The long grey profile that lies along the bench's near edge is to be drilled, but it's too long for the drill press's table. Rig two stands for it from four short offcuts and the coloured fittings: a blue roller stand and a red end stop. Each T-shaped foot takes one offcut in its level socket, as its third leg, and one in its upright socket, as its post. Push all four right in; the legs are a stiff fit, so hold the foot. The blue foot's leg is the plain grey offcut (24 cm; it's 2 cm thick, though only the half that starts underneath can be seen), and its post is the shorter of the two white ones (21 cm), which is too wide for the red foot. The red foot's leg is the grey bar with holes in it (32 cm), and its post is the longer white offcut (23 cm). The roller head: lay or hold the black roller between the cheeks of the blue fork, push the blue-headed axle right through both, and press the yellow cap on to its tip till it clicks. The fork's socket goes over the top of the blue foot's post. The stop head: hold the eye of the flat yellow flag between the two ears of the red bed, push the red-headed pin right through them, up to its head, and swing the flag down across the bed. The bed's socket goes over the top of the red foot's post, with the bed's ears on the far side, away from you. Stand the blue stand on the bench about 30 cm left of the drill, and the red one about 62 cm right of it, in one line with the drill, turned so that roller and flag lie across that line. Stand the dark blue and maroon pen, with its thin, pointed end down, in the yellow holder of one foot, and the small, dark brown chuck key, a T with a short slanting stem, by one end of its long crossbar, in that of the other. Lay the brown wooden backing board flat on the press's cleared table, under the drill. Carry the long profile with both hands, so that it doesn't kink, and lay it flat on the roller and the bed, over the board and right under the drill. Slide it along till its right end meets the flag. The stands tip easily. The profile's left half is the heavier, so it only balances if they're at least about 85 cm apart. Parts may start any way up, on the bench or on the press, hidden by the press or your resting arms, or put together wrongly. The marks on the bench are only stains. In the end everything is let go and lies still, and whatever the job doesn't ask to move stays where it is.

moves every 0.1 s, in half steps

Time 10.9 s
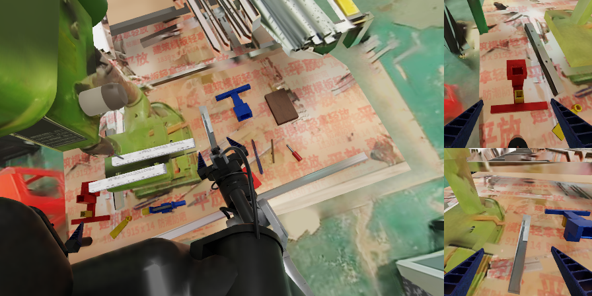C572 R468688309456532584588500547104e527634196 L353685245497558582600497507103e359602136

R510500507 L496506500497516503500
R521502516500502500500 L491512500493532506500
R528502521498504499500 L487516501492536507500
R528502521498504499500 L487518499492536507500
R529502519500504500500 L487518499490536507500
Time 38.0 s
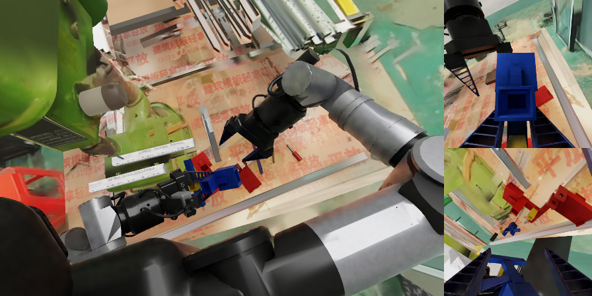C572 R485667296440577479576548456077e557591261 L477658275583537542526541412033e363640214

R477536538522474479473
R476538540522474479485
R475538541522474479500
R474538543522476481500
R473540545522476479500
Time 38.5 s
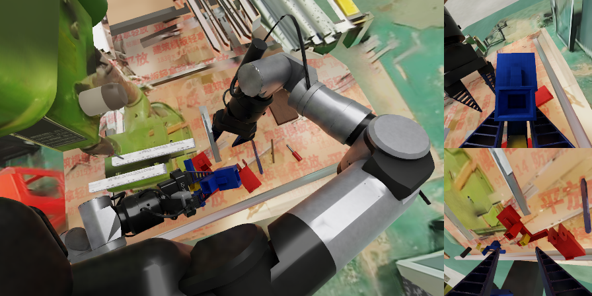C572 R478677306460590485591538485057e547599273 L477658275583537542526541412033e363640214

R472544547521476479500
R470544548521476479500
R484528530513486486500
R482526529510488487500
R480540544514484482500
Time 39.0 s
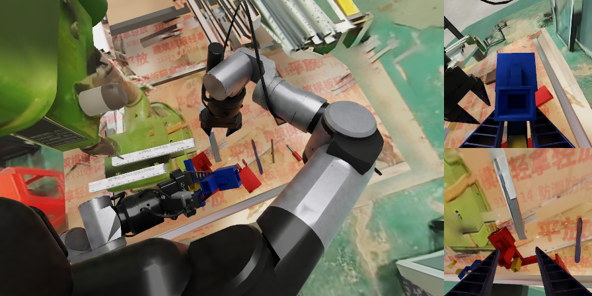C572 R473685315475597492597525504057e536604281 L477658275583537542526541412033e363640214

R476534535513486486500
R481534538513488486500
R479538543514486484500
R478536539514486484500
R491522525509492491500
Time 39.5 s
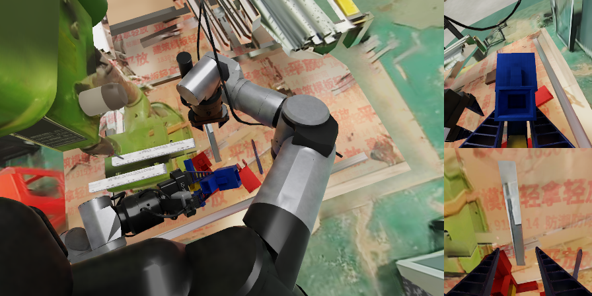C572 R465694325489599502597511520057e520609287 L477658275583537542526541412033e363640214

R493520521506494492500
R491522525509494491500
R488520521508494493500
R494516519505494494500
R495512515504496495500
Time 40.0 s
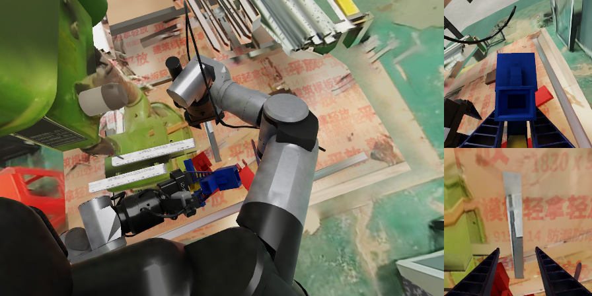C572 R463698330494600506597504526057e513611289 L477658275583537542526541412033e363640214

R496510514504496495500
R498512514504496495500
R496512514504496495500
R498510514504498495500
R498508510503498497500
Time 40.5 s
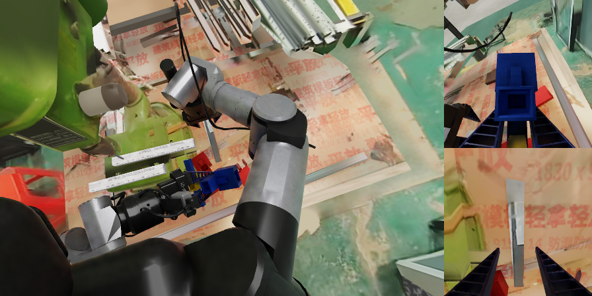C572 R461700332497600508596500529057e509611290 L477658275583537542526541412033e363640214

R501504507
R503502503
R503502503
R505502504
R505502504
R503502503
R503502503
R503502503
R503502503
R503502503
R503502503
hold
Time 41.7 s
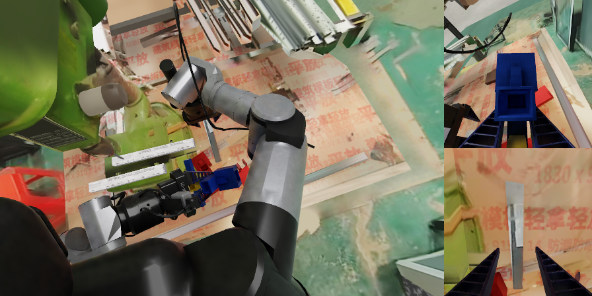C572 R461701333498600509596499529057e508612290 L477658275583537542526541412033e363640215

hold
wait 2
R497522503 L506518487492508512490
R492544503502500501500 L511536474486516522490
R497550501 L515542472484518526490
R504548502 L512546473483518528490
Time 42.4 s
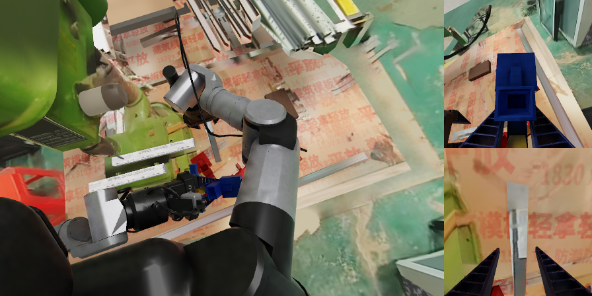C572 R460709334497599510596500530057e505614289 L479665269580553528511534407033e365637224

R503530503 L511550470481516529490
R503514499 L508556468479514528490
R502504501500500500460 L499562469478504521490e531504514
R500502500500500500460 L491568472477496516490e522516490
R501502498500500500460 L491562472479494513490
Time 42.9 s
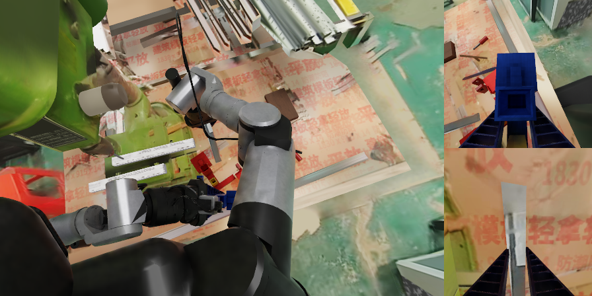C572 R460711334497599510596500529027e504616288 L480679262569571512500517401033e371636231

R504474495501502503473 L484560473481486509490
R509446495499504506473 L473564472480478506490
R505454498499502506473 L476550476483482503490
R514470489501508518490 L466534489488478503490
R533474475500516529490 L451526496488468503490
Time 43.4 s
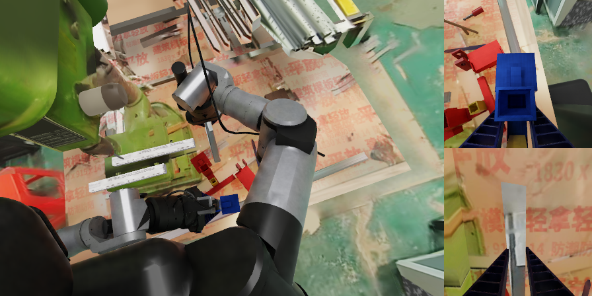C572 R462703333490599511596507526027e513613288 L475689258565575514515505401033e370640224

R546474477501520531490 L439520499488464501490
R536476473502520534490 L439512503489464500490
R541476472503522532490 L464506501493480501490
R544478471503524528490 L491502496
R543480469503528523490 L502500496
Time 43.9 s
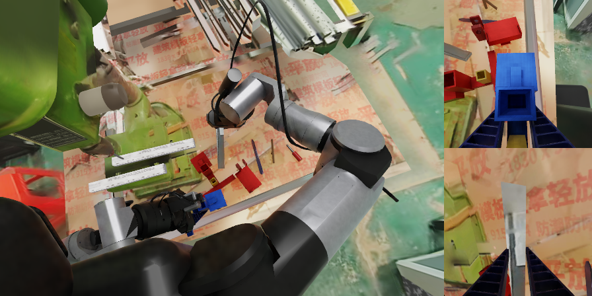C572 R474697327465591520594535504027e542608273 L464692259560577523537499407033e365642214

R543480467502532521490
R543482467501534518490
R541484468502534514490
R541484468501534512490
R540484465501534512490
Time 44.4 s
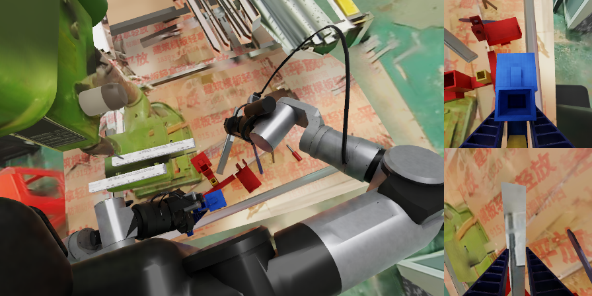C572 R484693320460586532585548478027e556601259 L464692259560577523537499407033e365642214

R541484468502534510490e535478437
R540484465501534512490e530486432
R541484468500536511490
R542486464499536508490
R541486462496536505490
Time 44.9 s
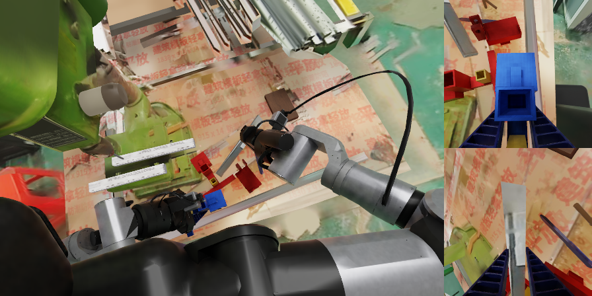C572 R497689311467582546567555450027e563597241 L464692259560577523537499407033e365642214

R542490455491536500490
R541492453486534496490
R538494449483532494490
R533498451480528491490
R529502450475522487490
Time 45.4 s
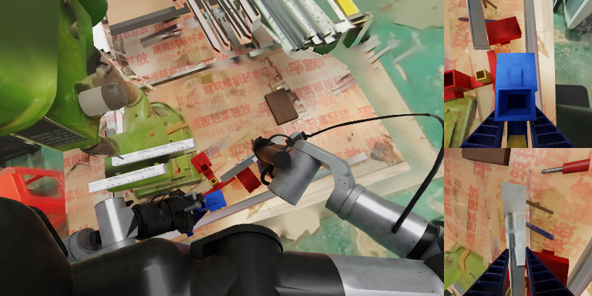C572 R508689298486591539551541424027e564597230 L464692259560577523537499407033e365642214

R522502451472518485490
R520502454472516485490
R510502474484508491490
R509502475486506492490
R512504468481510489490
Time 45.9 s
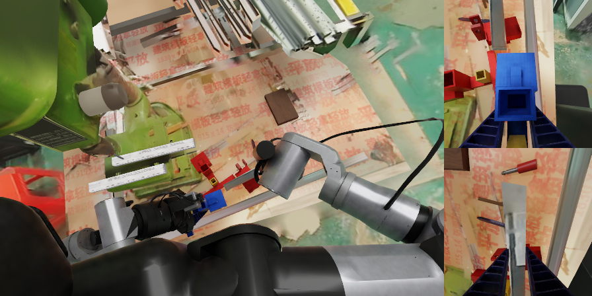C572 R512690288500598521544519412027e564597237 L464692259560577523537499407033e365642214

R511504470483508490490
R507502485491504496490
R508502488491504496490
R508502486490506493490
R507502485490504493490
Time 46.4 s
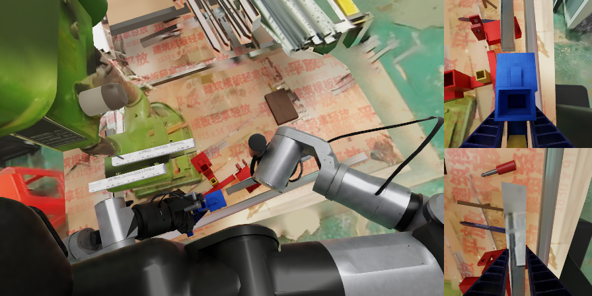C572 R514691283506599510540507409027e563598241 L464692259560577523537499407033e365642214

R504502486493502497490
R505500489495504498490e497510501
R508500488493504497490
R503500493493504497490
R505500494495502496490
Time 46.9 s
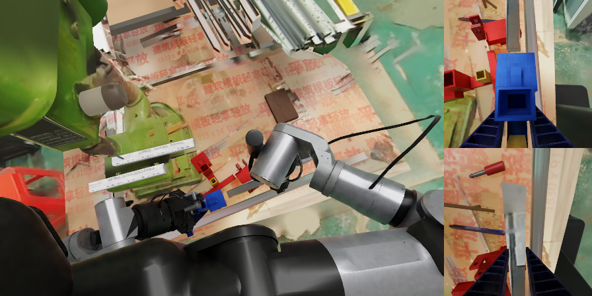C572 R515691280510599504538500407027e562600242 L464692259560577523537499407033e365642214

R503500493496502498490
R502500495
hold
hold
hold
L504502502503500497490
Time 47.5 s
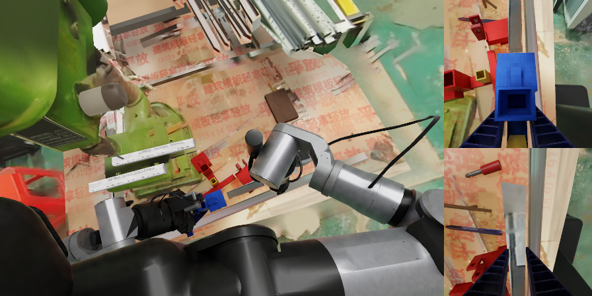C572 R515691279510599503537499407027e562600242 L464692259560577523537499407033e365642214

L505506502505500494490
L505508504506500492490
L502508505505498494490
L501504503
hold
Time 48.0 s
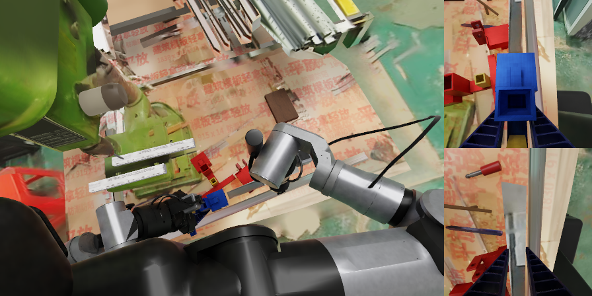C572 R516691279510599503537499407027e562600242 L465694259564573526538500407033e364643210

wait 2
L499500502
L504500502
L507500503
L510498502
L509498504
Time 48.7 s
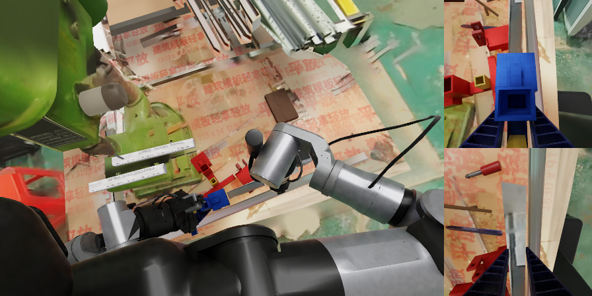C572 R516691279510599503537499407027e562600242 L466694259564572526538500407033e365643211

L509498504
L509498504
L509498504
L511498505
R496500500 L509498504
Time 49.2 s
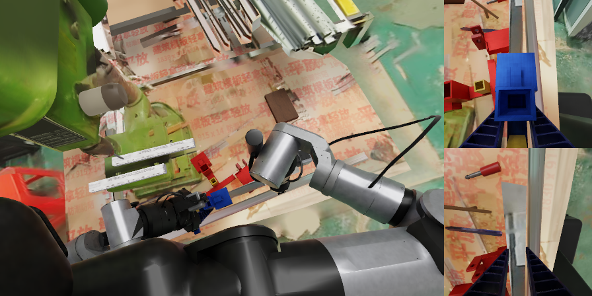C572 R516691279510599503537499407028e562600242 L468694260564572526537500407033e367643212

L507498503
L509498504
L511498505
L509498504
L508498506
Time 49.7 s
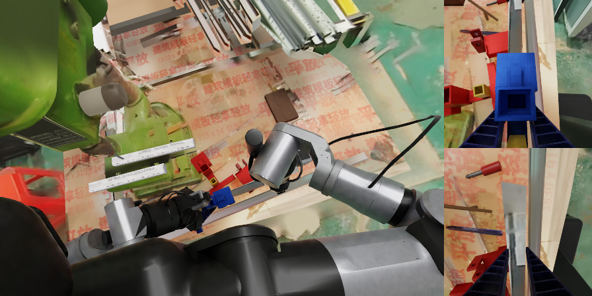C572 R516691280510599503537499407028e562600243 L470694261564572526537500407033e369644213

L508498506
L509498504
L509498504
L509498504
L509498504
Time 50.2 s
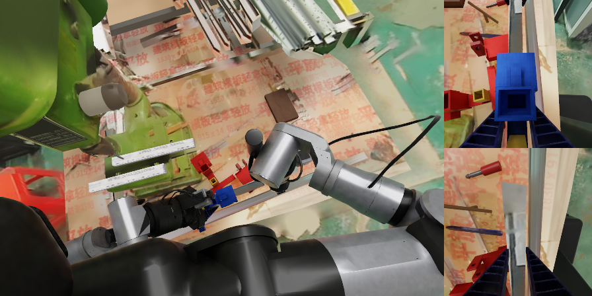C572 R516691279510599503537499407028e562600243 L472693262564572526537500407033e371644214

L511498505
L509498504
L509498504
L509496504
L511496505
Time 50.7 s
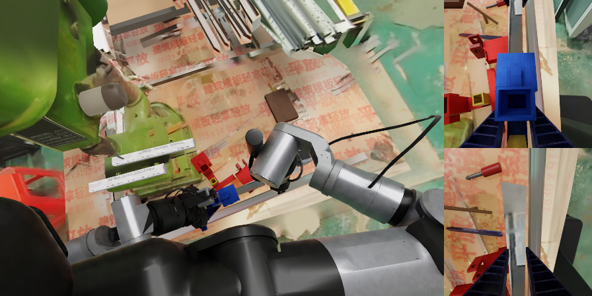C572 R516691280510599503537499407028e562600243 L474694263563573526538500407033e373644215

L511496505
L513494506
L513494506e504494520
L515494507e504494521
L513492506
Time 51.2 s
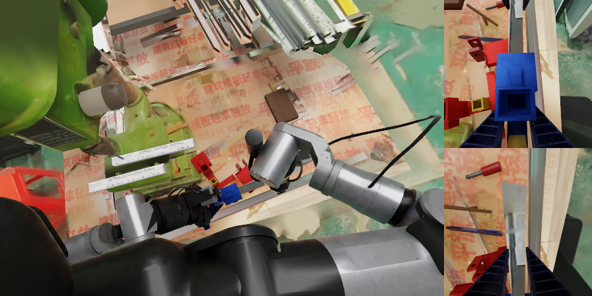C572 R516691280510599503537499407028e562600243 L476694264563573526538500407033e374644218

L514492504
L514492504
L515492507
L513494506
L513494506
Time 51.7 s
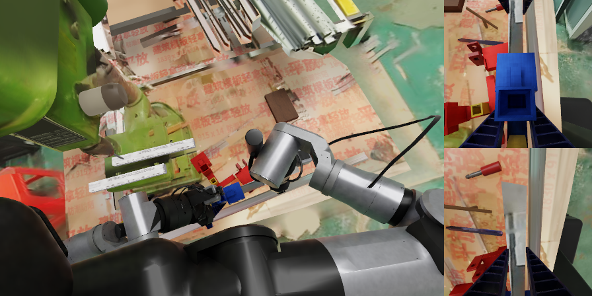C572 R516691279510599503537499407028e562600243 L478693265563573526538500407033e376644219

L513494506e502492521
L513494506e503490523
L513492506
L515492505
L517490506
